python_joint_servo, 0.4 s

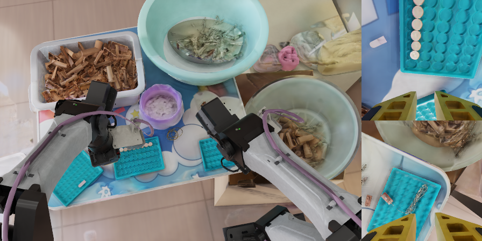R joints 24 72 46 -61 23 84, 207 -209 96, 21 -33 -92, -87 -50 -2, 17. L joints -21 97 62 -54 0 60, 272 127 58, 2 -1 -100, -99 -15 -2, 17. Camera -1 -12 857, 38 -7 -92, -18 -98 0
right.servo_j([0.421, 1.251, 0.806, -1.064, 0.402, 1.459])
right.gripper.move(0.017)
left.servo_j([-0.372, 1.685, 1.086, -0.951, 0.001, 1.055])
left.gripper.move(0.017)

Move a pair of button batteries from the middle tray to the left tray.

right.servo_j([0.535, 1.029, 0.717, -1.076, 0.551, 1.232])
right.gripper.move(0.018)
left.servo_j([-0.435, 1.793, 1.203, -0.987, 0.000, 1.146])
left.gripper.move(0.018)
